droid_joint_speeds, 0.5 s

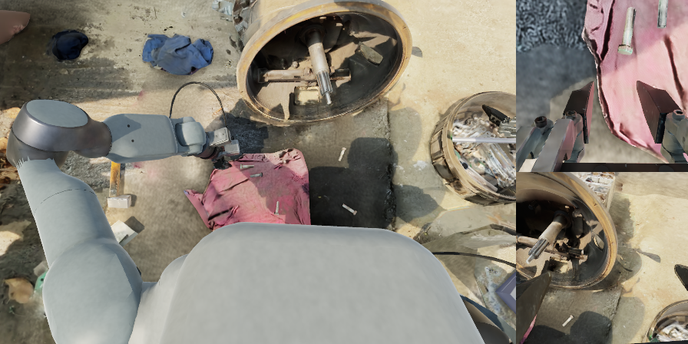R joints -131 28 102 113 63 -34 -34, 426 -452 537, 76 32 -57, 39 -92 1, 101. L joints -6 -53 99 -79 -57 19 13, 390 146 50, 5 -29 -95, -97 -25 3, 37. Camera 95 33 1187, 22 1 -97, 5 -100 0

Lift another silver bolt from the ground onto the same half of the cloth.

[0.00, 0.00, 0.00, 0.00, 0.00, 0.00, 0.00, 0.00, -0.17, 0.85, 0.26, -0.17, -0.86, -0.45, -0.34, 0.63]
